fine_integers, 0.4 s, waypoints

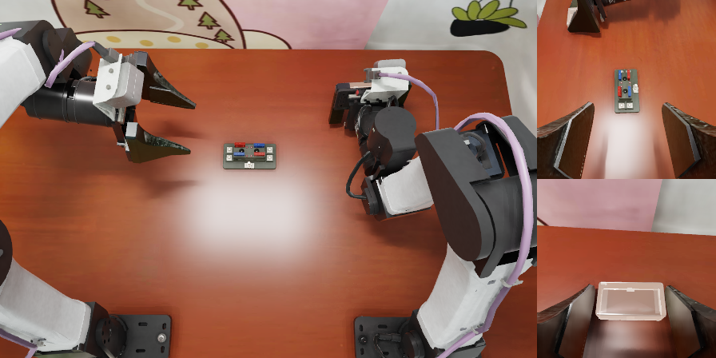R 444 -175 20, 98 7 -21, 8 -100 0, 72. L 315 118 146, -3 -97 -25, -100 3 1, 70. Camera 103 -9 675, 24 0 -97, 1 -100 0
44394,-17472,1999,-24037,-892,-19441,7175,31526,11844,14648,13727,-13986,10500,6960

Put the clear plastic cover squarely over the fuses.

44498,-17563,2206,-23916,-887,-19590,4678,31523,11838,14652,13732,-13978,10476,7036
